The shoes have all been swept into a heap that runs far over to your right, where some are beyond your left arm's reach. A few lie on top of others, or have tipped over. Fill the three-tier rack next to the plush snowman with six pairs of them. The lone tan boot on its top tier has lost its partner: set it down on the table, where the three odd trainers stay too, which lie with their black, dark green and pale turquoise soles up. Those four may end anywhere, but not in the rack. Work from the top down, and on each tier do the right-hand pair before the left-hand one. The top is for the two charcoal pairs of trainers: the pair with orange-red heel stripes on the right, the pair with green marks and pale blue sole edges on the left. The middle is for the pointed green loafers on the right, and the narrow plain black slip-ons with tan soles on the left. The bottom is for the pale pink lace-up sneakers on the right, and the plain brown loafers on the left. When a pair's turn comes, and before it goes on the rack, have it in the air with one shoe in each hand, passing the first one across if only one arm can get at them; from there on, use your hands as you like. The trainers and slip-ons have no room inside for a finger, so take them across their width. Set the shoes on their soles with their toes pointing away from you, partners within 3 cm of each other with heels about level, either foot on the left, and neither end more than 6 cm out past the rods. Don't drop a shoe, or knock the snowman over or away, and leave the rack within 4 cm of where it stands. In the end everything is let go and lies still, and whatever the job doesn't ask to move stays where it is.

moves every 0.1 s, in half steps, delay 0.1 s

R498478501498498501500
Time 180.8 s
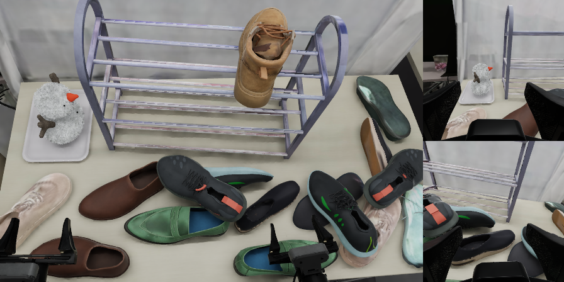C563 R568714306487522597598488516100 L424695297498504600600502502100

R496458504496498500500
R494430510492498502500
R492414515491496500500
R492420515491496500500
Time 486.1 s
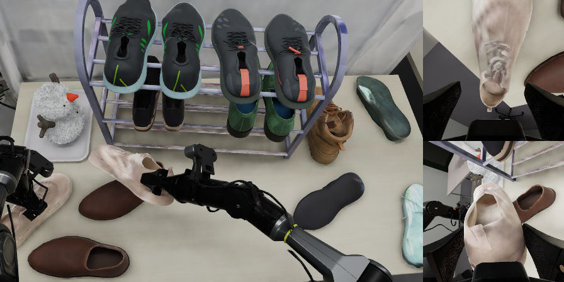C563 R483695322426557536563577508086 L393733316469592475581512443099

L498504487493500499500
L499502494
hold
hold
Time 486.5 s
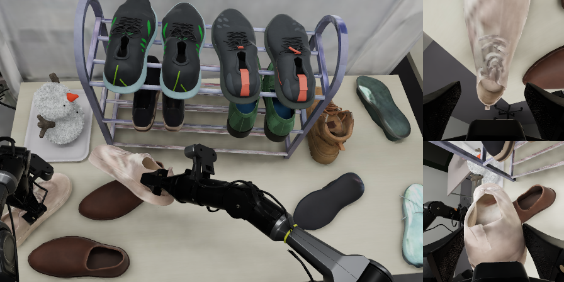C563 R483695322426557536563577508086 L393733315469591473581510442099

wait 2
L496510502497500495500
L491520505494500492500
L490532507492500488500
L491536513493500486500
L494542514496500488500
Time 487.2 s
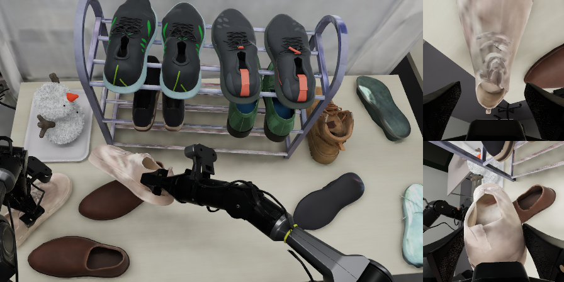C563 R483695322426557536563577508086 L391739314473590467581502441099

L496548511501500493500
L496552511504500496500
L497556508505500497500
L498554505
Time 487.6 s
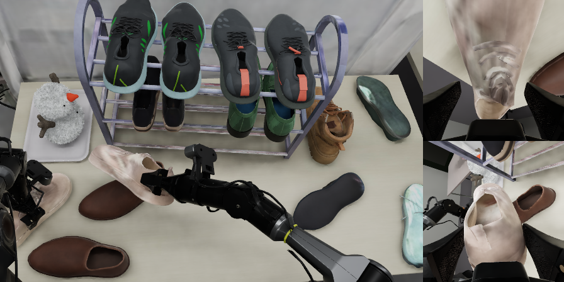C563 R483695322426557536563577508086 L390747314476591465580498441099

L500548504506498499500
L498530505507498501500
L498514505505498502500
L497506508505498502460
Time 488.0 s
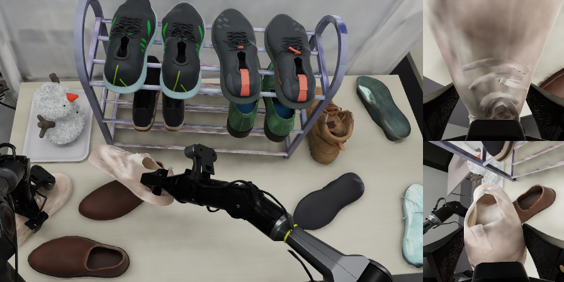C563 R483695322426557536563577508086 L390752313477591466580498440099

L499502507504498500460
L499502507503498501460
L501502506503498501460
L501502506503498501460
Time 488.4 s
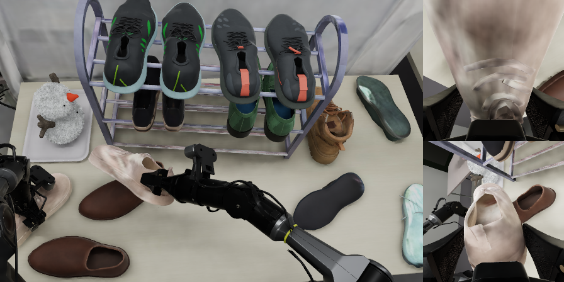C563 R483695322426557536563577508086 L390752313477591466580498440084

L501502506503498501460
L501486506505498502490
L500470504508498503490
L499448503509498504490
L500428504512498505490
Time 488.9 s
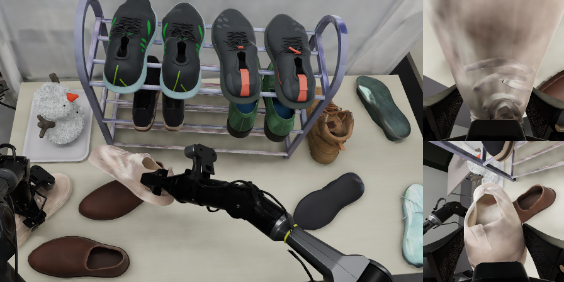C563 R483695322426557536563577508086 L390751313476591467581500441084

L499438503509500504490
L500440500507500505490
L500440500507502505490
L501438502509502504490
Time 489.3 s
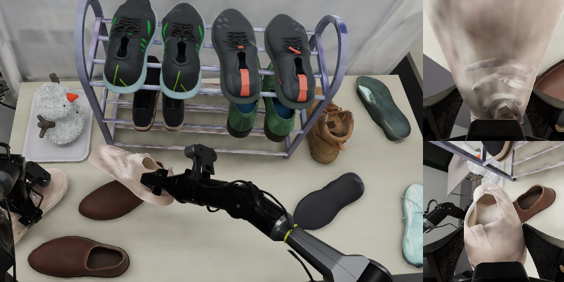C563 R483695322426557536563577508086 L389744313474592471581504442084

L503448501506502504490
L504454503505502502490
L502456504505502502490
L503456505505502502490
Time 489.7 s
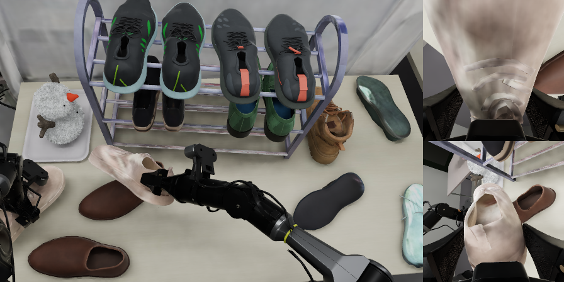C563 R483695322426557536563577508086 L389739313473592472582506443084

L502456508508502503490
L502456508508504503490
L502456508508504503490
L502460508505504502490
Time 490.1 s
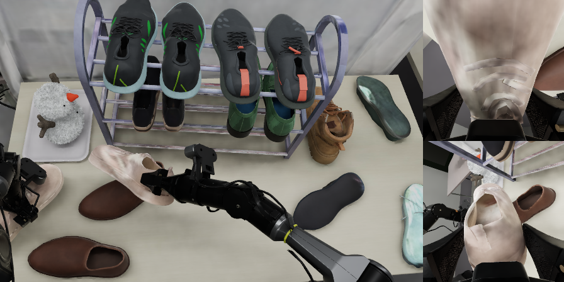C563 R483695322426557536563577508086 L389736313472593474582508443084

L502466508
L502472508
L501474506
L502474508505502502490
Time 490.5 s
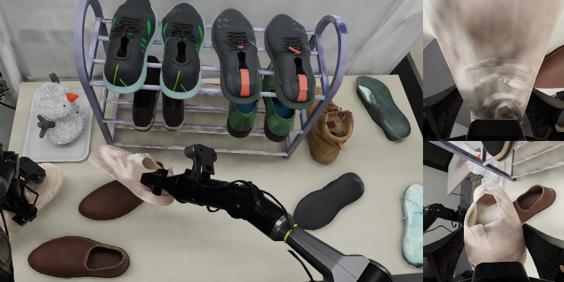C563 R483695322426557536563577508086 L389734313472592474581509443084

L503480505
L502488504
L501496502
hold
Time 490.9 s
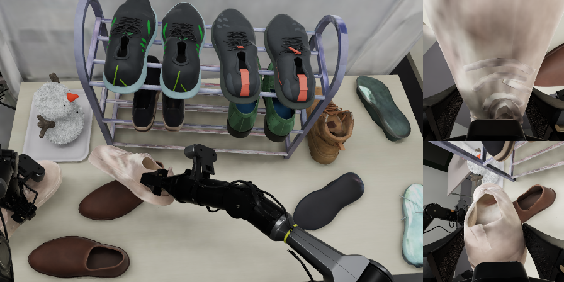C563 R483695322426557536563577508086 L389732314471593476581510442084

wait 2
R514516511501508497490 L516498501504494498490
R527532522504514494490 L532496502510488497490
R541546533504520491490 L551494503513482495490
R549554540506524490490 L563496500517476494490
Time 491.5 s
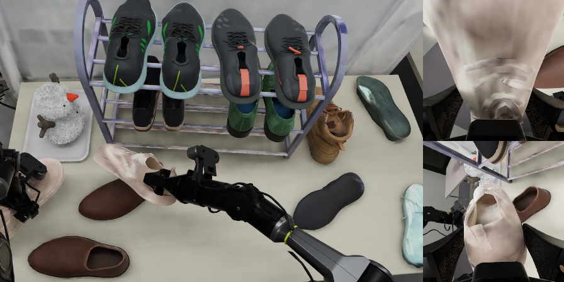C563 R486699323430559540566575506086 L393730315473594479583512446084

R542540535506520495490 L550502497513478495490
R546538537507522496490 L552502501515476495490
R551540539510526497490 L558500504519472493490
R539528532508520498490 L545500504515478495490
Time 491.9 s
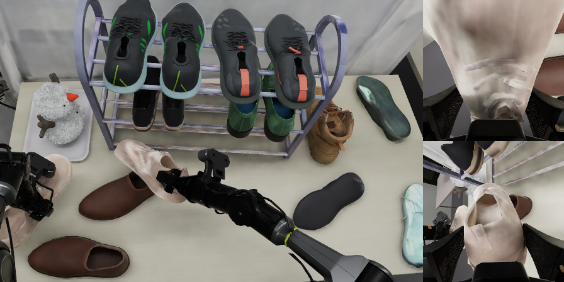C563 R493708329438560550569572499086 L402729314478596483590513458084

R541530533507524501490 L547498510519476493490
R547534535508526503490 L551496512522474491490
R553540538511530508490 L556492518526470489490
R555542537513530509490 L561490523528470488490
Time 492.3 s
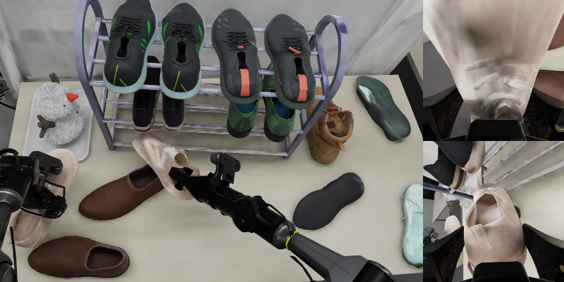C563 R501714333445558560568573491086 L410727315483598491595513471084

R550536533515526512490 L561486527529468486490
R548534527518522513490 L559484528530468485490
R544530520521516514490 L558480531531468482490
R542526517521512514490 L561478532530466480490
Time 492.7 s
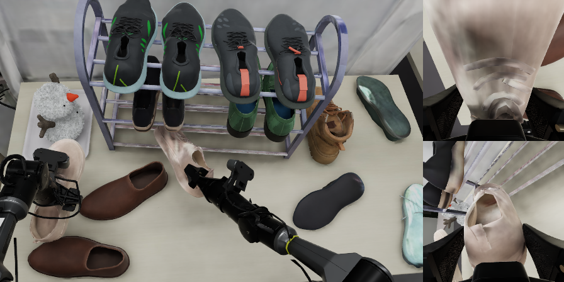C563 R510720338451550572561578488086 L420724319491600503599509488084

R543522514520510512490 L564474533530466476490
R544520511520508512490 L565470535531464473490
R552518514521508510490 L566466534530464471490
R558518518521510510490 L566462534530464471490
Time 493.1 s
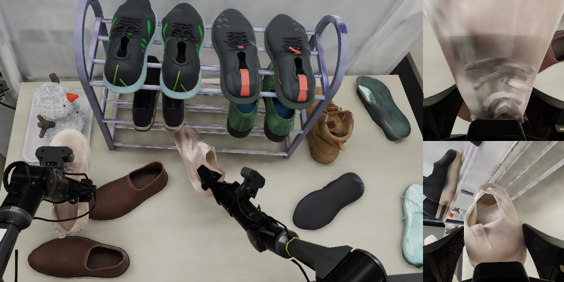C563 R518724340453540579556583491086 L430719322501598517600497507084

R567516526517514507490 L565460532528466468490
R572512535514518506490 L565456532529466465490
R548506525509514504490 L542470526521476476490
R548504527506516504490 L543468523520476474490
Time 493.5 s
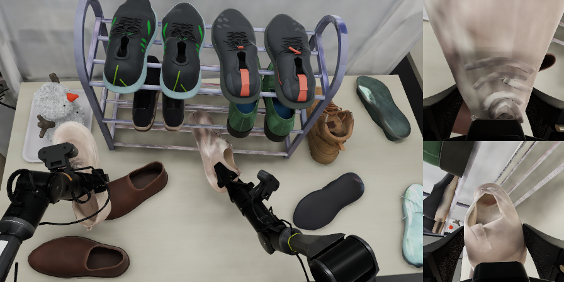C563 R530726345461533586552585492086 L440713325512594530595480523084

R555504533505520502490 L548462523520474469490
R566506543504524503490 L556450523524472463490
R573506546504528504490 L561444523524470459490
R570502545504528507490 L560440521523470457490
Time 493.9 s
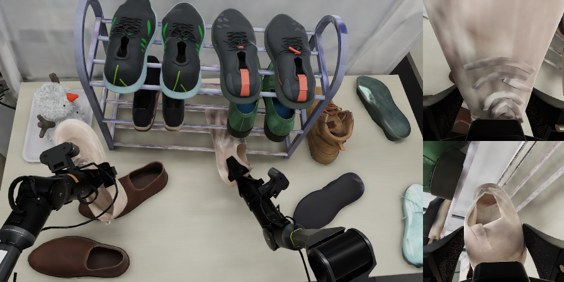C563 R539728350470532590550585486086 L449707326522589540587463533084

R565496543504526507490 L559440519520470456490
R558492540505524509490 L557438516519472454490
R553492538504524507490 L554436513517474453490
R551496535504522507490 L552434510516474452490
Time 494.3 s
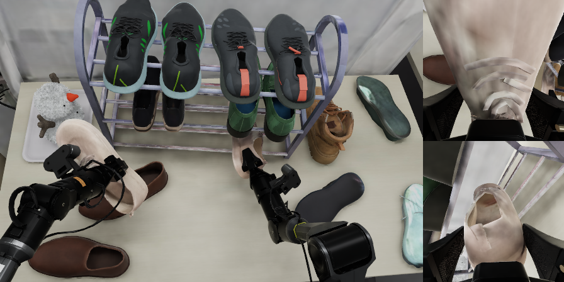C563 R549728356482531593544587479086 L458699326535579550571443542084

R553496534504522507490 L551432508516476452490
R551500530502520504490 L548430507513476451490
R544500529504516498490 L546428506513478451490
R530506528503508487490 L539432502510480453490
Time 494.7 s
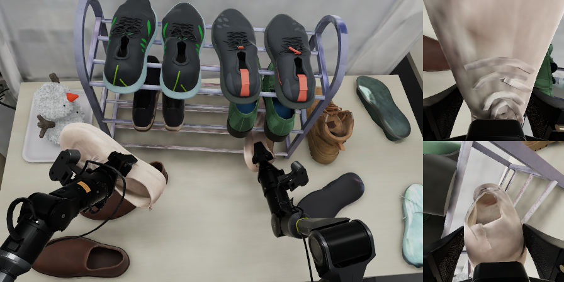C563 R557728361492530595539588475086 L467690324547568557549427547084

R520512526502500477490 L535434503510482454490
R512514528502494468490 L522452507510486470490
R507516528503492465490 L509468513510490484490
R503516528502490463490 L501480515510494493490
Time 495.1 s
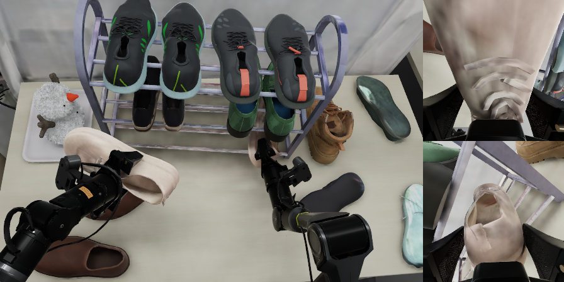C563 R560730364496531595551582475086 L471685323554559560532420551084

R502516526502488461490 L497480517512496496490
R502514526502488461490 L497482517512496496490
R504514525502488461490 L497482517513496498490
R505514527503490462490 L497484515511498499490
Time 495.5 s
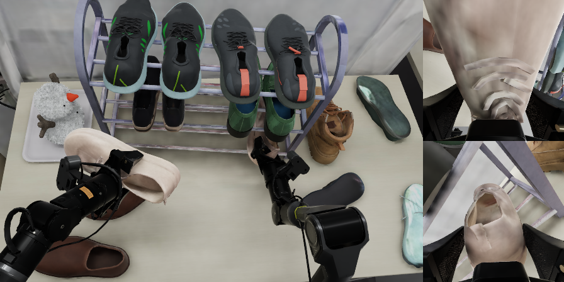C563 R560733368496532595568570479086 L472684324554557562530419550084

R506516526503490462490 L498490510506498499490
R505516522503492462490 L498496505
R505514520505492462490
R503516514503496462490
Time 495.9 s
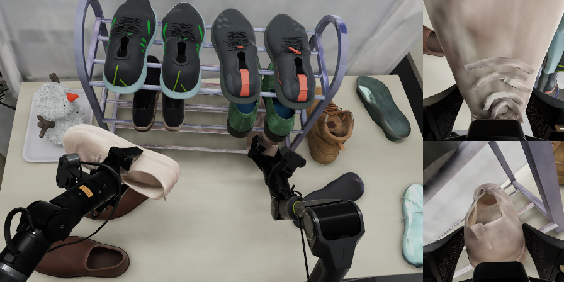C563 R560736371496532595582555485086 L471682325554555564529417547084

R503516510503498462490
R501518506502500463490
R500520504501502466490
R502520504501502470490
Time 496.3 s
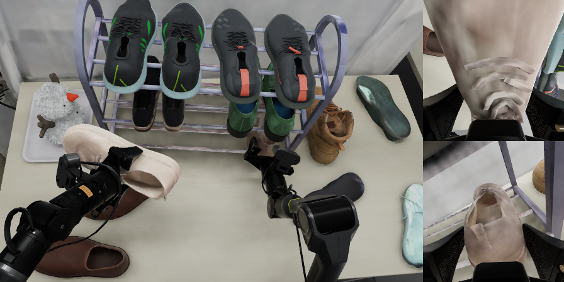C563 R560739372501531595592537487086 L471682325554555564529417547084

R504520503501502475490
R504516503499502485490
R505512502499502494490
R505510502499502498515
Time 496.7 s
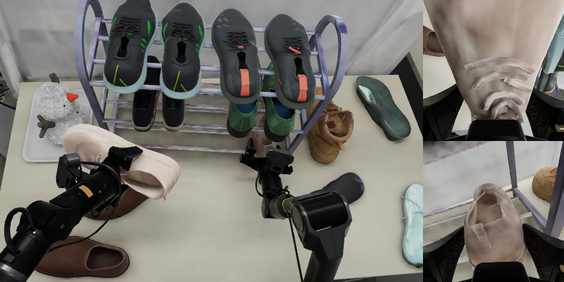C563 R560740372504531595595527488086 L471682325554555564530417547084

R504508500500502500515
R504508500500502500512
R504520496493502499500
R503526492491500500500
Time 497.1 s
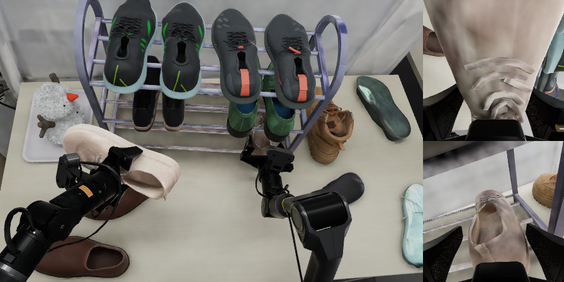C563 R560737373504526596595528488099 L471682325554555564530417547084

R501526493491500500500
R501522493493500499500
R500508478493500499500
R500492460
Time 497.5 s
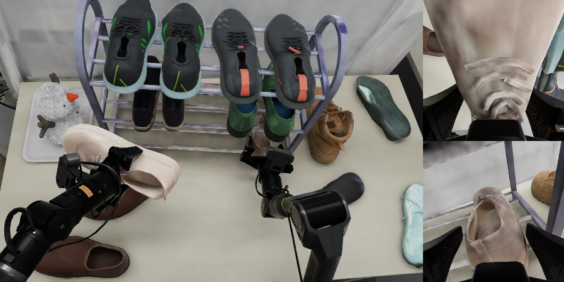C563 R561740372505529596595528487099 L471682325554555564530417547084

R497482445
R496474444
R494474449
R496480462
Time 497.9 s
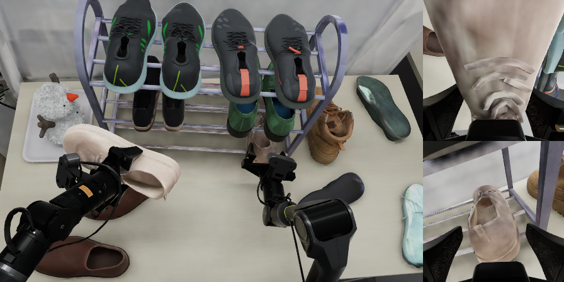C563 R561736364505531595595528486099 L471682325554555564530417547084

R497484468
R497486472
R498486474
R497486477
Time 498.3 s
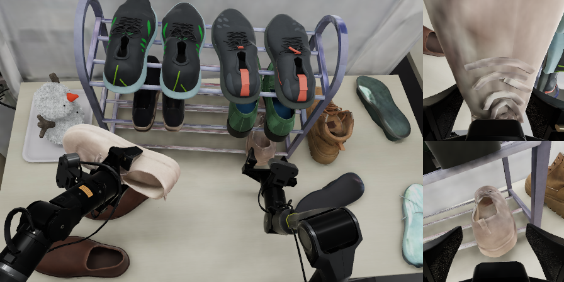C563 R561734360505531595595528485099 L471682325554555564530417547084

R497488477
R497488477
R498490479
R497492481
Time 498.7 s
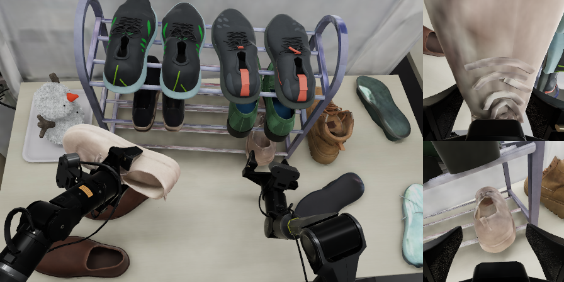C563 R561733357506530595595528486099 L471682325554555564530417547084

R497496486
R497498490
R498498492
R497498495
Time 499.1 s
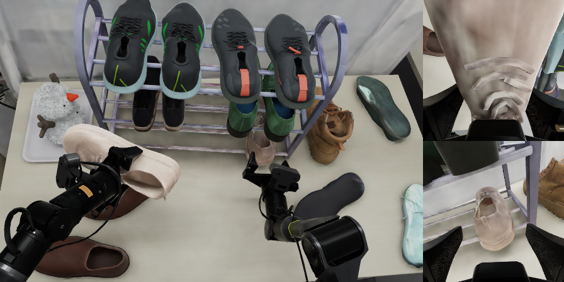C563 R561732357506530595595528485099 L471682325554555564530417547084

R497498495
R497498495
R499498494
R498500496
hold
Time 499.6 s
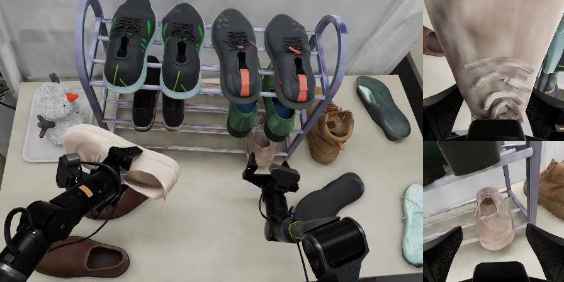C563 R561732356505530595595527486099 L471682325554555564530417547084

hold
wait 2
R488494499502494495500 L498506505500504504490
R478488500504490489500 L495510512498508510490
R463480498507482483500 L491516522497516515490
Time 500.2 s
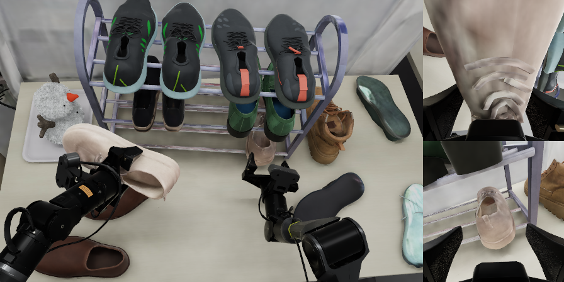C563 R559731356504530595596525488099 L471683325553556563533417546084

R452476498507478478500 L492518529493524517490
R444470495510474475500 L496516531495528516490
R436466494512472471500 L499510530497530513490
R431464492514470470500 L504506516498522505490
